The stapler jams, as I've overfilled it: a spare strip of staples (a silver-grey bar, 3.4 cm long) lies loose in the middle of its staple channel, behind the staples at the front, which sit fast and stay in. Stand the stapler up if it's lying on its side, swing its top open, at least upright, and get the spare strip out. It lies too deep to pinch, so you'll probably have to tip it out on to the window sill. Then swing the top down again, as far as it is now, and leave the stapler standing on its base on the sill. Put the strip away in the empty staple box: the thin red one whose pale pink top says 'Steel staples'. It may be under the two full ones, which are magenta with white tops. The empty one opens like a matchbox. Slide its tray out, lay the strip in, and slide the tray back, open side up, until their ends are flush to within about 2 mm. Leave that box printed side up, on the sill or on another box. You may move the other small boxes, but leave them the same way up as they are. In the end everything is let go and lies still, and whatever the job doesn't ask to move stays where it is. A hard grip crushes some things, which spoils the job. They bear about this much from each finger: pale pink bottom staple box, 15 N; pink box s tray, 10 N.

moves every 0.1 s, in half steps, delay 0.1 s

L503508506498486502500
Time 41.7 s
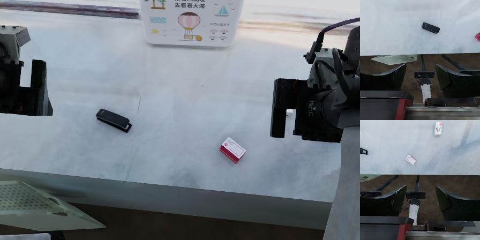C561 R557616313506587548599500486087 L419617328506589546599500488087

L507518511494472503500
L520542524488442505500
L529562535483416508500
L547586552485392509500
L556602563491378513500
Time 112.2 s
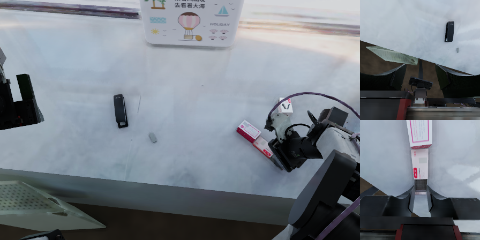C561 R575691324471589534578502563033 L407630327487584553598501521086

R500498500500500500517
R500498500500500500517
R500498500500500500511
R502496502
R502496502
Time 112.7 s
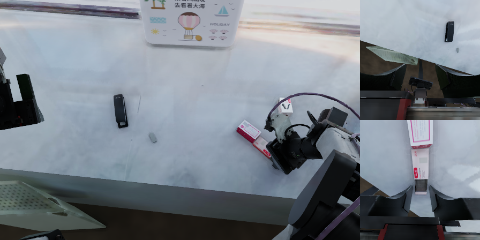C561 R575691324471590533578502563049 L407630327487584553598501521086

R502496502
R500490500
R498482498498500500500
R489460493496500502500
R481440492494502505500
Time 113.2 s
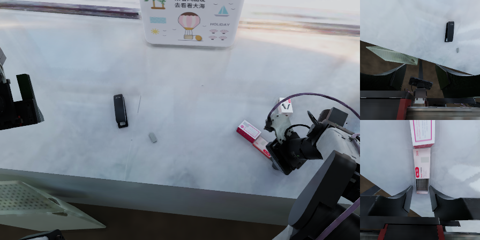C561 R574690322469590532578504563049 L407630327487584553598501521086

R452436519498510498500
R424440543503522494500
R376456548501524492500
R355472542497526492500
R351488536495526492500
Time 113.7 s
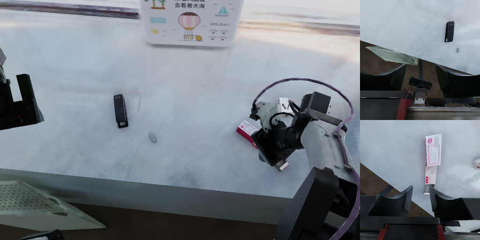C561 R554679326471590531579504561049 L407630327487584553598501521086

R357492542497528492500
R358498544499528490508
R356500546501528490508
R354500552503526490509
R353502560505526489500
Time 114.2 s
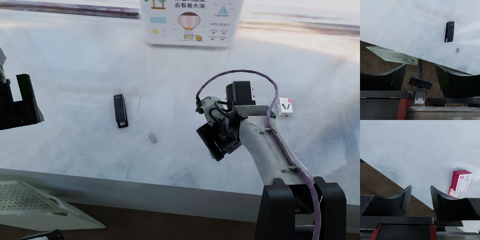C561 R521678328475593526581506558058 L407630327487584553598501521086

R350512567505524489500
R345520563503522490500
R359522556501520492500
R374524546499518490500
R409522541501512492500
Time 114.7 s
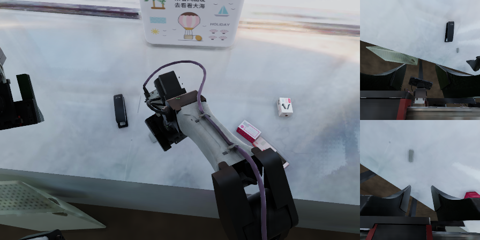C561 R488678336477594527583504556060 L407630327487584553598501521086

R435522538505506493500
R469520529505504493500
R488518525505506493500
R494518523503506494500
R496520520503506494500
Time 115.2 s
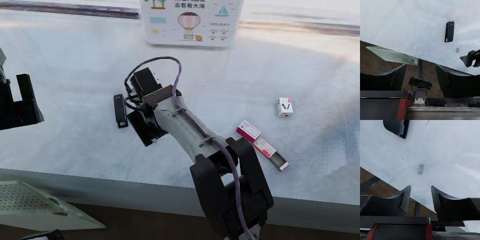C561 R481678338477594527583504556060 L407630327487584553598501521086

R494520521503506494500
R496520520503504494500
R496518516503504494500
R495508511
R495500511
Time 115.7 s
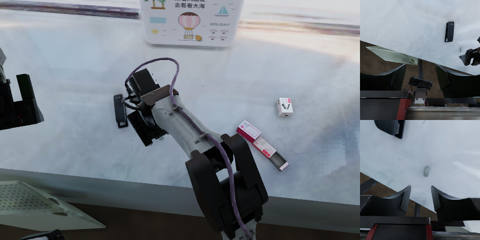C561 R481682339481595527584501554060 L407630327487584553598501521086

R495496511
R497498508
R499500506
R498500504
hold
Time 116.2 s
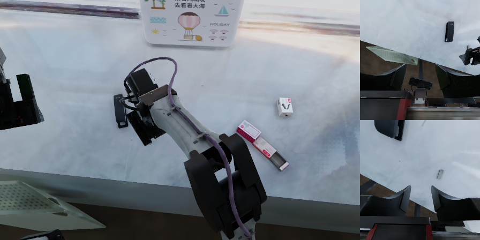C561 R481681340482594528584500554060 L407630327487584553598501521086

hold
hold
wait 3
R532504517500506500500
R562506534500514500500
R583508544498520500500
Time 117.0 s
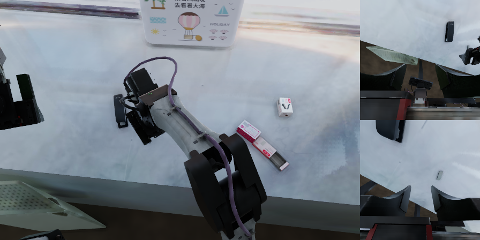C561 R482681342482594530585500552060 L407630327487584553598501521086

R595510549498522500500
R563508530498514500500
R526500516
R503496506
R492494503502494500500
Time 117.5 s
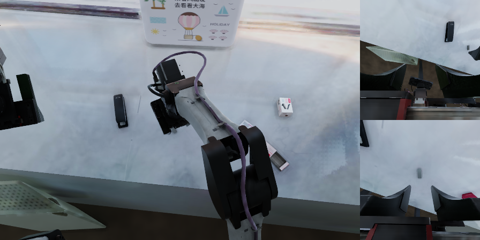C561 R496682348486594531592500540060 L407630327487584553598501521086

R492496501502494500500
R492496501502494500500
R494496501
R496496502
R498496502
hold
